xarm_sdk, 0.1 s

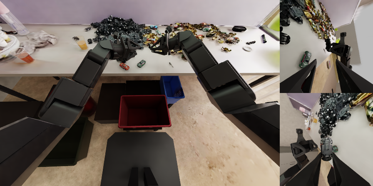R 695 -60 96, 21 87 -45, 31 -50 -81, 30. L 664 36 110, 41 -87 -26, -18 -36 92, 51. Base. Camera 217 27 424, 49 -2 -87, 0 -100 2
right.set_servo_cartesian([694.7, -60.3, 95.8, -119.4, -21.8, -1.7])
right.set_gripper_position(251)
left.set_servo_cartesian([664.5, 36.4, 110.0, 106.1, -17.7, 20.2])
left.set_gripper_position(437)
base.move(0.0, 0.0, 0.0)

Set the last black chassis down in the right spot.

right.set_servo_cartesian([687.1, -63.7, 97.0, -112.6, -17.8, -6.3])
right.set_gripper_position(223)
left.set_servo_cartesian([666.2, 29.5, 113.2, 100.0, -12.7, 24.3])
left.set_gripper_position(448)
